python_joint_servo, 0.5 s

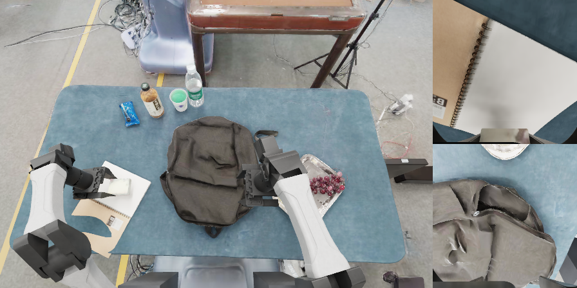R joints 14 112 107 -84 -11 103, 353 -83 162, -2 20 -98, -100 -2 2, 74. L joints 26 132 114 -80 10 -63, 387 363 56, -4 -22 -98, 100 0 -4, 55. Camera 200 -17 885, 39 1 -92, -1 -100 -1
right.servo_j([0.250, 1.949, 1.872, -1.463, -0.199, 1.801])
right.gripper.move(0.074)
left.servo_j([0.460, 2.308, 1.990, -1.391, 0.180, -1.107])
left.gripper.move(0.055)

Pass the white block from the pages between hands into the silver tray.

left.servo_j([0.331, 2.115, 1.913, -1.446, 0.199, -1.253])
left.gripper.move(0.040)
